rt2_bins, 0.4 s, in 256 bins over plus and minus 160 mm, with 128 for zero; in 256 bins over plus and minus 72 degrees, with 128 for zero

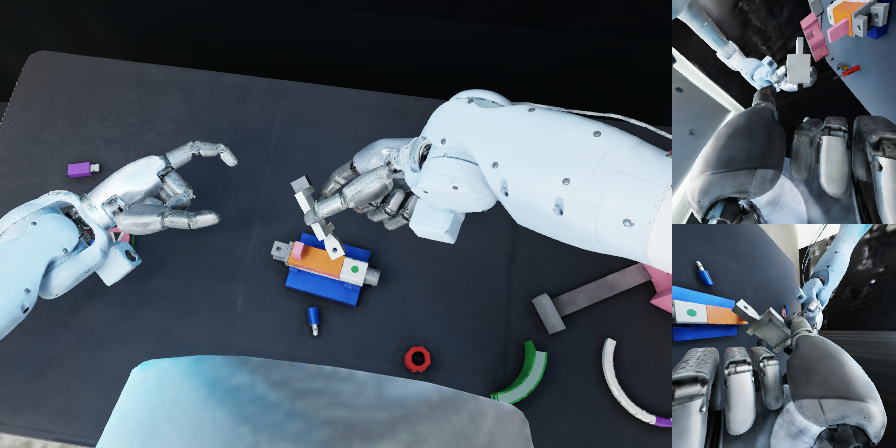R 431 15 148, -53 69 -48, -53 17 83, 50, tips -58 -64 200, -56 -123 201, -27 -76 98, -7 -80 92, 11 -87 83. L 449 143 158, -13 -99 -10, 97 -11 -24, 73, tips -58 56 200, -59 141 200, -22 76 100, -3 78 94, 16 85 83. Camera 201 -15 773, 33 2 -94, 5 -100 0

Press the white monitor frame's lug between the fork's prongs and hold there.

0 124 86 127 94 91 170 240 128 128 128 128 128 128 128 128 128 128 128 128 128 128 128 125 108 126 132 141 127 59 128 128 128 128 128 128 128 128 128 128 128 128 128 128 128
